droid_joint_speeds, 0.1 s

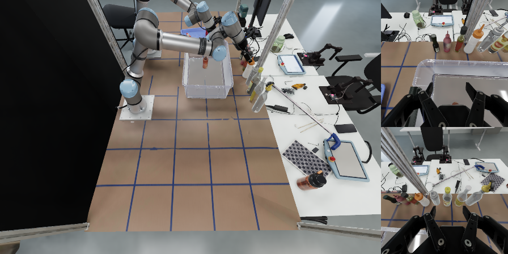R joints 92 -63 73 -140 -91 1, 823 -212 332, 64 0 -77, 1 -100 0, 75. L joints -99 -107 -102 -31 95 -8, 666 154 215, 52 0 -85, 0 -100 0, 85. Camera 436 -1116 995, -1 49 -87, 100 0 -1

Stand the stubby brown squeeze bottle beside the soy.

[0.00, 0.00, 0.00, 0.00, 0.00, 0.00, 0.14, -0.27, 0.21, -0.47, 0.16, 0.12, -0.24, 0.04]
